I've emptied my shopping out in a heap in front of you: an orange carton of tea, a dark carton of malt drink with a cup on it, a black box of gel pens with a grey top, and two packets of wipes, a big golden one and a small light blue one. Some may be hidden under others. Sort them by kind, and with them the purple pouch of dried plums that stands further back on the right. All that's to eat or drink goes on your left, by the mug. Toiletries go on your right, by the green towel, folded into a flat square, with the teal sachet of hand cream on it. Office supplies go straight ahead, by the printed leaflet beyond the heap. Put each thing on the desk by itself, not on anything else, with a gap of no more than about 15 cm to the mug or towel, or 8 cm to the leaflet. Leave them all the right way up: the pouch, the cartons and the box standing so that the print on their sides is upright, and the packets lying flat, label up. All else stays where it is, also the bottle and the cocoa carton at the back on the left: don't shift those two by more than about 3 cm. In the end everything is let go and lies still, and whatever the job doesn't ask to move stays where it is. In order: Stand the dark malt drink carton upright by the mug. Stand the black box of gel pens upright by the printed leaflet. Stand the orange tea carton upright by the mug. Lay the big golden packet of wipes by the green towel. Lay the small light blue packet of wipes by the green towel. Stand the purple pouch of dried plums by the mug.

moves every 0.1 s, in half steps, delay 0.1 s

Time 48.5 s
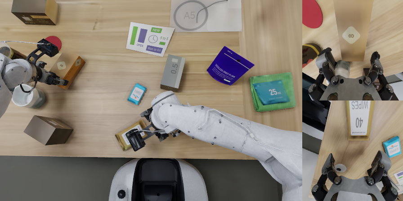C580 R491699258478597487447499585117e575621236 L390697309513597522587499451107e387607223

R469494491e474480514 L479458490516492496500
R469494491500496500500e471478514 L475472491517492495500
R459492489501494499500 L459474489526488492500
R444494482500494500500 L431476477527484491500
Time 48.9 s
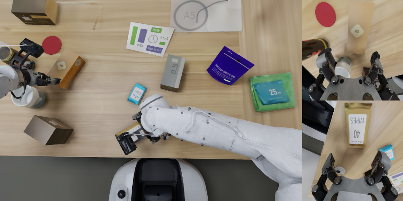C580 R483698255478597486445499584117e568619238 L384689307515592537591502458107e376602211

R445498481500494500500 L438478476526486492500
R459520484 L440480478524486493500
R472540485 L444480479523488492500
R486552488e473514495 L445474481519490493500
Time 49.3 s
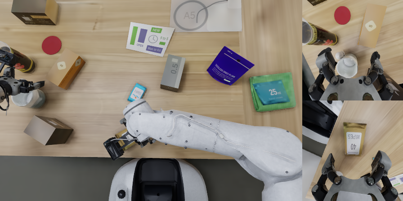C580 R472700252478597486442499582117e559620239 L370684302516581557595503469107e368599197

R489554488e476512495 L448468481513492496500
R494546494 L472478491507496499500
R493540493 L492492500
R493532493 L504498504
